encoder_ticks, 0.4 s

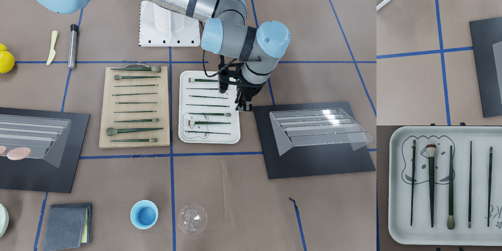R joints 25 -5 40 -83 107 164, 462 221 101, 0 0 -100, -100 6 0, 25. L joints -88 -88 -95 -92 -136 1, 488 806 217, 1 0 -100, -9 -100 0, 32. Camera 847 -13 808, -40 8 -91, 6 100 6
2334,1986,2504,1098,3263,3919,25,1043,1048,970,997,501,2056,32

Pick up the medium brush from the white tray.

2326,1878,2588,1123,3258,3926,25,1043,1048,970,997,501,2056,32
